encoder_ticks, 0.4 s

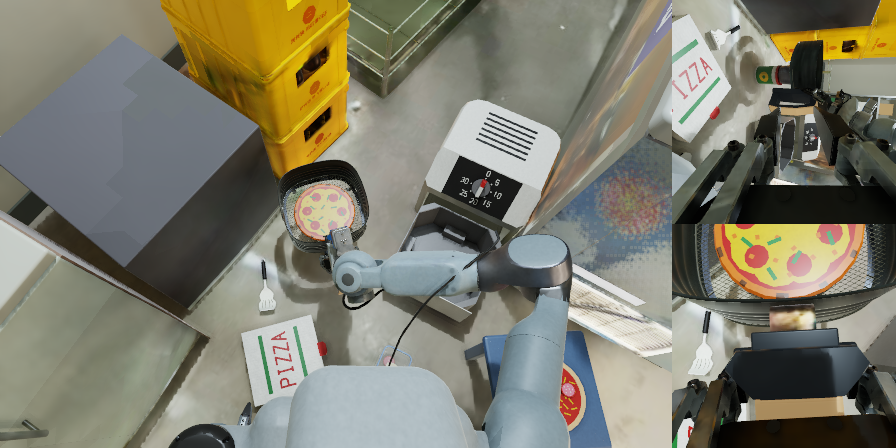R joints 10 69 -77 99 125 -8 61, 465 46 251, 43 14 -89, 28 -96 -1, 60. L joints 154 -50 -18 -116 -113 -25 57, 69 235 341, 94 -15 -31, 30 -7 95, 30. Camera 74 31 1449, 37 2 -93, 2 -100 -1
2161,2839,1167,3178,3472,1957,2744,60,3804,1478,1848,728,758,1767,2699,30

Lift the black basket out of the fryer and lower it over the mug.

2113,2858,1137,3117,3430,1976,2700,19,3804,1478,1848,728,758,1767,2699,30
